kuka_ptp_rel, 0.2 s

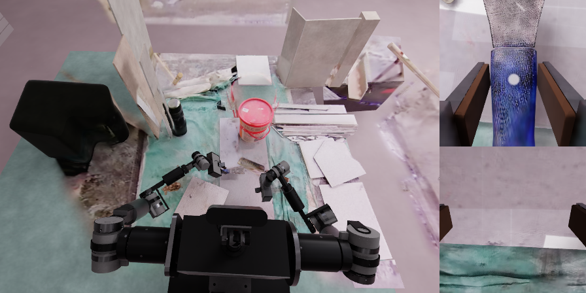R joints 128 -87 -123 -88 24 117 -58, 377 -199 100, 0 0 -100, 100 9 0, 74. L joints -118 -94 145 -72 -39 61 33, 543 38 72, 9 -56 -82, -99 -15 0, 30. Camera -108 30 1496, 51 3 -86, 4 -100 -1

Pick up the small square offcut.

R: PTP_REL {A1 -3.09, A2 6.28, A3 3.88, A4 -6.28, A5 2.43, A6 1.81, A7 -0.12}
L: PTP_REL {A1 -3.45, A2 -4.77, A3 1.91, A4 9.06, A5 -7.53, A6 0.93, A7 13.84}
L: GRIP(0.0)
